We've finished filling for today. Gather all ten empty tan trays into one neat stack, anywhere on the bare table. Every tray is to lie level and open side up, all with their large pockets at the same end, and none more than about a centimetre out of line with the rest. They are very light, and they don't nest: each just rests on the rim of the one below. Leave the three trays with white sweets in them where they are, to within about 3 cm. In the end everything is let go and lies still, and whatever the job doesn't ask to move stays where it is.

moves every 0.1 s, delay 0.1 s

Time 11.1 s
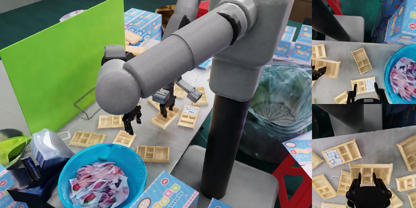C540 R512696475500600500446500416035e539591540 L482679433512599493451500413055e484582365

R494498522500481500490 L513511497501519501500
R494499522501481500490 L513513497501518501500
R494499522501481501490 L513513496501518501500
R494499523501481501490 L512513496501519500500
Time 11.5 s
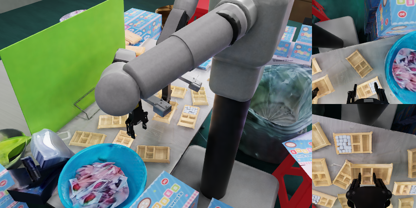C540 R510695482500600499473499404035e539585543 L486684432506600492429499429055e484583365

R494499523501481501490 L513513497502519500500
R494499522501481500490 L512514497502519500500
R494500522501481500490 L513514496501518500500e498502503
R494501522501481501490 L511514497501518500500e497501504
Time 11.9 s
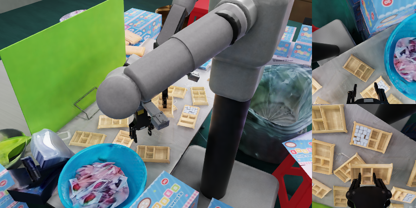C540 R509696491500600500506500400035e540581546 L489690430502600494411499455055e484585366

R495501522501482500490e506496508 L509514498502519500500
R495501522500482500490e507498509 L508514497502518500500
R494502519499482500490 L510515496501518499500
R497501512500490500490 L508509498500511499500
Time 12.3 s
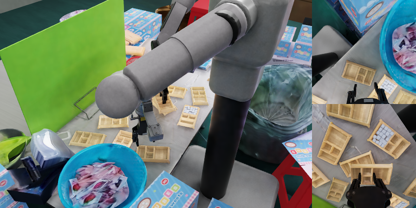C540 R507696498501600499532499405035e541579548 L491695430500600497403499478055e484585367

R497500512501492501490 L506508498500509499500e494495507
R497501512500488501490 L504509499501511500500e492493508
R498502513501488500490 L502509498501511500500
R498501509501494500490e504504504 L502505499501506500500
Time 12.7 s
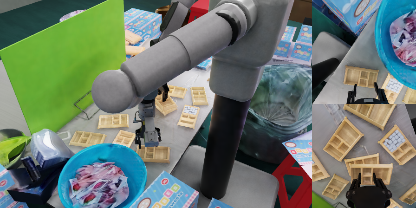C540 R506697503500600500546500411035e542578549 L493699429500600498400500492055e482585369

R498500507500495500490e505505505 L501504499500505500500
R498501505499494500490 L501505500501506500500
R498502506500494500490 L502506500501507499500
R498502507500494500490 L502506499500507500500e493494509
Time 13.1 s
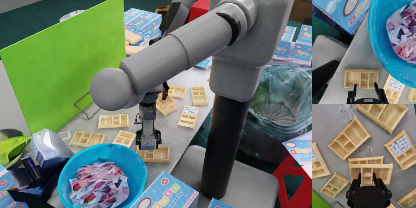C540 R506698505500600500553500415035e543578550 L494700429501600499400501500055e481584370

R498501508500494500490 L501505500500506500500e493494510
R498501507501495500490 L500504499500506500500
R498500504 L499503499
R498499501 L500501500
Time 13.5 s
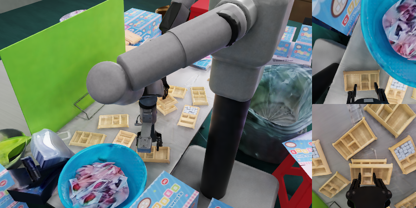C540 R506698507501600500559500419035e543577550 L494702428500600500400500507055e479583373

R498499501
hold
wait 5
R500506500 L500507500
R500513500 L500513501
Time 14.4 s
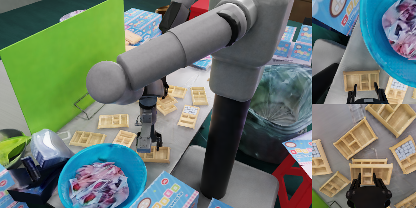C540 R505699507500600501559500419035e542578549 L494703429500600500400500507055e479584374

R502514499 L501514500
R502512498 L501512499
R501509498e504512501 L501509499
R502507498e505511502 L501506499
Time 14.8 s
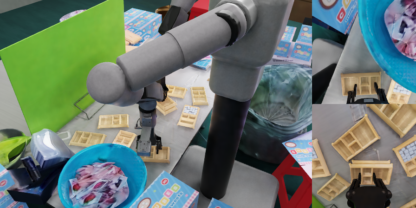C540 R505703508500600501560501420035e542580548 L494707429501600500400501508055e479585375

R502504497499501500515 L501503499500499500468
R500502499499500500515 L501502499500499500468
R500499499499500500511 L501500499500500500480
R500497500 L500499500501500500490
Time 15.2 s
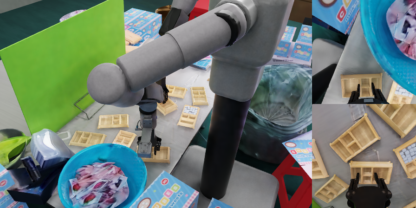C540 R505704507501600500560500420048e543582549 L494708429501600500400501507035e479585375

R500486499 L500487500501500500490
R500476499 L500475499500500500490
R506479502500503501506 L501474513500504500490e494486505
R514486506500507501506 L502478527501509501490e488490520
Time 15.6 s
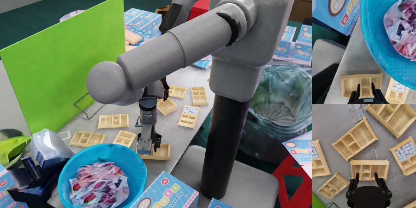C540 R506698508500600500558500419051e545579552 L495701430501600500400501508035e478583375

R513493504499505500500 L501487521501508501490
R513495504499505501500 L503492522500507500490
R517496505500507501500 L505492528499510500490
R522496506500508500500 L505489538501512500490
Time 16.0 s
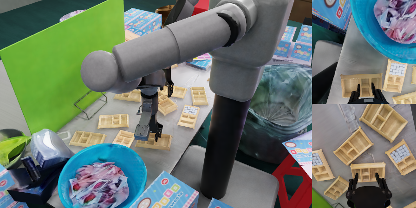C540 R513695510500600500551500414054e550578557 L496696440501600499402501522035e474580384

R516497504500506500500 L503492526501508501490e490492530
R517498505499506500500 L502495526501507501490e491490534
R520498507499507500500 L502495530500510501490
R524499509500508499500 L503494537500512501490
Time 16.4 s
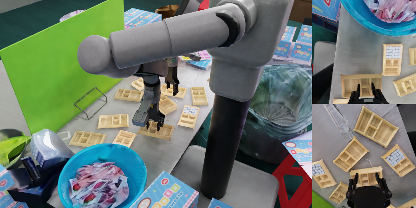C540 R520694512500600500542500409054e556577561 L498694452501600500406501534035e471579397

R516499505500506499500 L502496526500508500490
R517500505500506500500e519506510 L502497527501508500490
R520501507500507500500e524507512 L503498532500510501490e500490541
R525502505499508499500 L505497538500511501490e503488548
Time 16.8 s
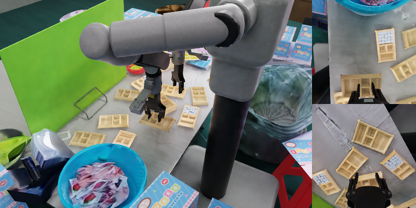C540 R528694516500600501534501406054e563578565 L500692464501600500411501546035e470577410

R517500503499506500500 L502498526500508501490
R518502504499506500500 L502499525501508501490
R522503506500507500500 L504500530500510500490
R526504507500508499500 L504500537500511500490
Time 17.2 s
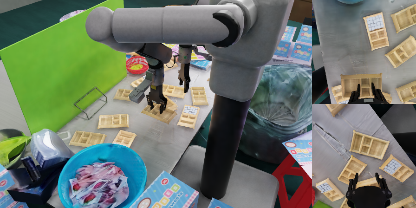C540 R534695518499600500525501403054e571579568 L502692476501600500418501558035e472574425

R519503504499506499500e521508506 L501500526500507501490
R518505505500506499500e522509505 L502501525501507501490
R520506505500508500500 L504502531500510500490
R522506505499508500500 L505501535500511501490
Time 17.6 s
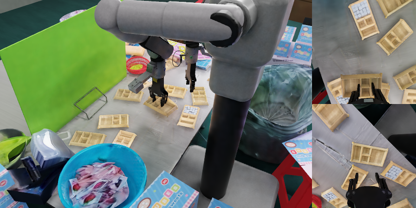C540 R543697521499600500514500401054e579581570 L504692490501600500428501569035e477573438

R518505504499505499500 L502501526501508501490
R515506503500505499500 L502502521500506500490e508510511
R512507502500505500500 L501503519500506501490e507513509
R513507502500504499500e514508501 L506504519501504499490
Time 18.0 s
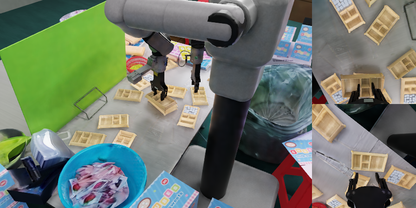C540 R547699522499600500508500400054e584582571 L504693498499600500434500575035e481574445

R511506501500503499500e513508500 L505503515500504499490
R507505501500503500500 L502502512500504500490
R505504501 L502502509500503500490e504508503
R504503502500502500500 L501502507500502500490e502509501
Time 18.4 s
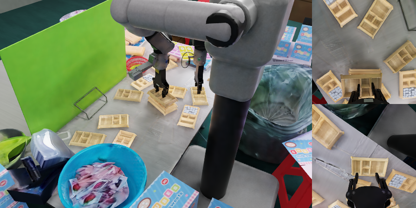C540 R550701523500600500504500400054e588584571 L505694504500600500439500579035e484576449

R505503501 L503502506500501499490
R505503501499502500500 L502502507500502500490
R506503501499503499500 L502502507
R505503502 L501502505500502500490
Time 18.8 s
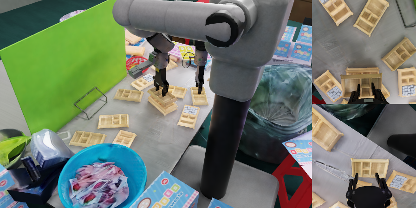C540 R551702523500600500502500400054e589584571 L506694506500600500440500580035e485577450

R503502500 L501501502
R502501500
R502501500
R502501500
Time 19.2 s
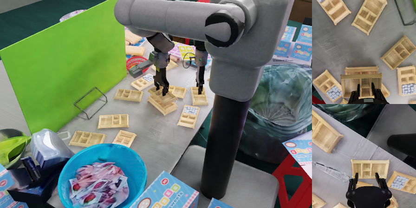C540 R552702524500600500501500400054e589584571 L506694507500600500441500581035e486578451

R502500500
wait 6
R501507499 L500507500
R502514499 L500514500
R501515499 L500514499
R501512499 L499511500
R500508500 L499508501
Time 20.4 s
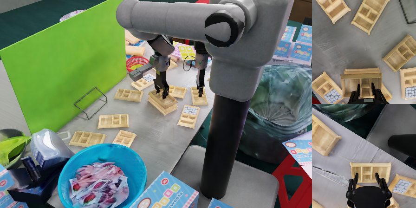C540 R553707523500600500501500400054e588586571 L506699507500600500441500581035e487581451

R500506500 L500506500
R499503500500500501469 L500503500500501500515
R499502499500500501469e503504499 L499501501500501500515
R500500499500500500481 L499498501500500500511
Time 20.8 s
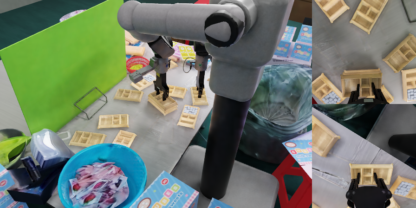C540 R552708524500600500501500400035e587587570 L506700507500600500442501581046e487582452

R500499499500500500489 L499496500
R500487500500500500489 L499485500
R500475500500500500489 L499476501
R488472498500496501490 L488478506502494498506
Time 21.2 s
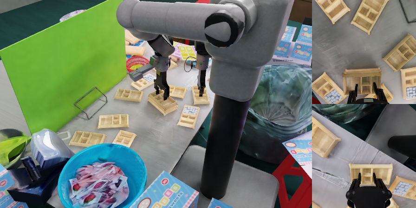C540 R554704523501600500501500400035e588586571 L506696506500600499442501582048e486580451

R479474496500492501490 L478485509504489497506
R470477493500489502490 L469492511505486496500
R465479491500488502490 L468494512505485495500
R469484492500490502490 L473496509504487496500
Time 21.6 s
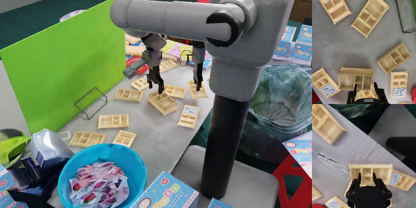C540 R546695520502600499515499401035e585583571 L496692510506600506429500570054e482578446

R467488492501491502490e479502495 L474499510504488497500
R465489490500489501490e474503493 L472501512505486496500
R468491489500490501490 L473501509504487496500
R467493491500491501490 L473502509505487497500
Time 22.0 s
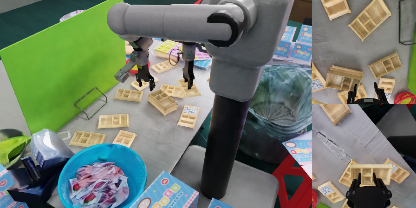C540 R534691516501600500529500404035e575583569 L486692514509599513418500557054e480581442

R464494489500489501490 L472504511506486497500
R466494491501490502490 L474505509505488497500
R467496490500490502490 L474507509505487497500
R467498490500490501490 L474509509505487497500
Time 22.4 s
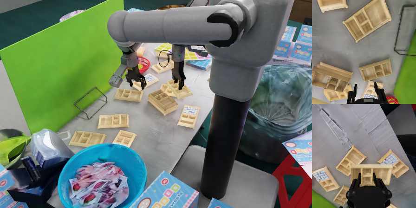C540 R521690512501600500544500410035e563582564 L474694519510597523408500540054e480586440

R469498491500492501490e468488484 L476510507505488498500
R480498494500495501490e475484489 L486506504503493499500e502513496
R483499500502495501490 L491506503502494499500
R483501498501495501490 L491508504503493498500
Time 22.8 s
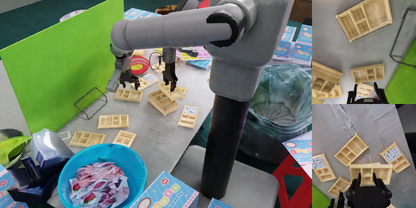C540 R514690510501600500550500414035e555579560 L469697521509596528405500531054e482590440

R484501496500495501490 L490508503503493499500
R487501496500496500490e482488489 L493506503502495499500
R489501496e482485488 L495505503502496499500
R489499500501497501490 L495504503502496500500
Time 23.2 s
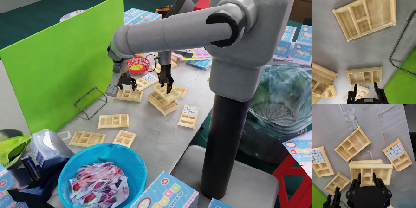C540 R510691508501600499555499416035e550578557 L466700522508595531403500523054e483594439

R491500500501497501490 L496504502501497500500
R492500499 L496504502501497499500
R492500498500498500490e489490491 L496503503502497499500
R493500498e489489491 L496503502502497499500
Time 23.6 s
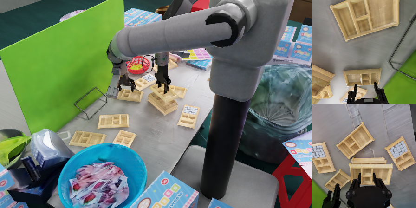C540 R507691507500600499558499418035e547575554 L464702522507594533402500519054e484595440

R494499502 L497501501
R497499501
hold
R498499500
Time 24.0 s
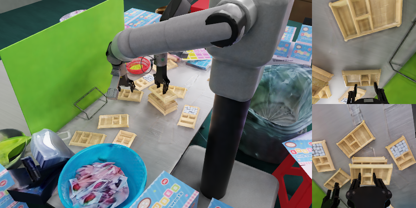C540 R506691507500600500558500419035e545574553 L464702522507594534402500518054e484596440

hold
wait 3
R500506500500499500490 L499506500
R500512500 L499513500
R501514500 L502514499
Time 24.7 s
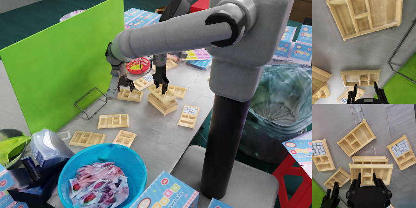C540 R505693507500600500559500419035e544574552 L463704523506594535402500518054e485597441

R502513499 L502513498
R502509499 L501509499
R502507499 L501507499
R501504500500500500515 L501504499499501500470
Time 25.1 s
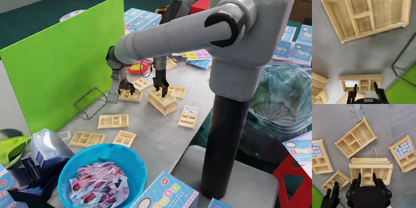C540 R505696507500600500559500419036e544576551 L463707523506594534402500518048e488600443

R502503500500500500515 L501502499499501500470
R502500500500500500511 L501500499499500500481
R502498500 L501499499500500500490
R501487500 L501487500500500500490
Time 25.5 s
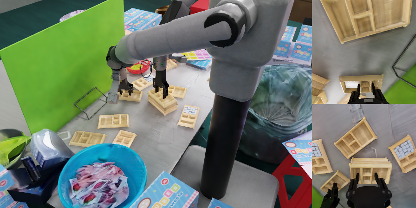C540 R506696507500600500559500419049e544576551 L464707523507594534402500518035e488599443

R500476501 L499475499500500500490
R500478506500495501506 L501468500500506501490
R503486512500491501506 L504469498500511501490
R508493518501490500500 L513471495500513500490e484482485
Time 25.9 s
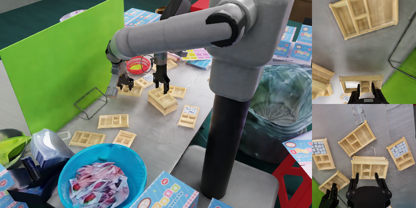C540 R506689509500600499564500423054e546571554 L465697523509594533403500525035e482593438

R510497522501489500500 L518472491500514500490e485481483
R509498518500491500500 L519477494500511499490
R509501518500491500500 L521483491500512501490
R509504519500489500500 L528487488500514501490
